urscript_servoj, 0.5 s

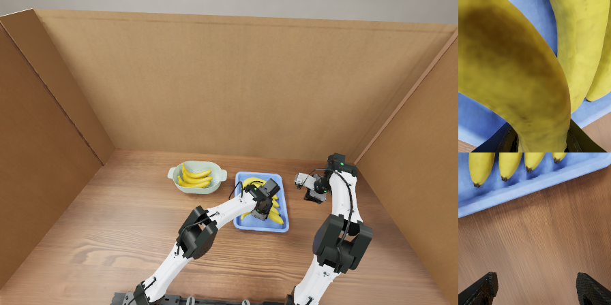R joints -19 114 107 -72 -15 -90, 413 -353 183, 26 17 -95, 92 -33 20, 58. L joints -49 140 122 -50 3 -112, 369 -179 73, 22 -32 -92, 86 -39 34, 32. Camera -49 -19 901, 69 3 -72, 6 -100 2
servoj([-0.3283, 1.9926, 1.8736, -1.2587, -0.2585, -1.5768]) # right
rq_move(94) # right
servoj([-0.8559, 2.4385, 2.1353, -0.8775, 0.0570, -1.9609]) # left
rq_move(166) # left

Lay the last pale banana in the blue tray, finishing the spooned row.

servoj([-0.3402, 2.0069, 1.9044, -1.2908, -0.2608, -1.5887]) # right
rq_move(95) # right
servoj([-0.8611, 2.4452, 2.1608, -0.8565, 0.0190, -1.9717]) # left
rq_move(255) # left
